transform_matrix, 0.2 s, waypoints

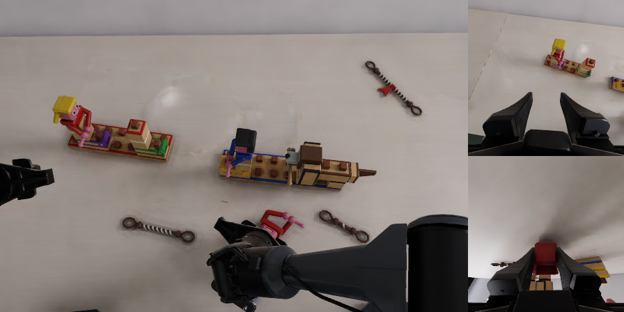R 174 -55 24, 42 -27 -87, 55 83 1, 38. L 233 336 206, 57 7 -82, 12 -99 0, 52. Camera -4 8 698, 47 -1 -88, -2 -100 0
right matrix: -0.718 0.554 0.422 0.174 0.485 0.833 -0.268 -0.055 -0.500 0.013 -0.866 0.024; gripper: 0.038
left matrix: 0.816 0.118 0.566 0.233 0.096 -0.993 0.069 0.336 0.570 -0.002 -0.822 0.206; gripper: 0.052

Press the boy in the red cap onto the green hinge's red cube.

right matrix: -0.717 0.555 0.421 0.174 0.475 0.832 -0.287 -0.058 -0.509 -0.006 -0.861 0.040; gripper: 0.000
left matrix: 0.813 0.119 0.570 0.233 0.097 -0.993 0.068 0.336 0.574 0.000 -0.819 0.206; gripper: 0.053
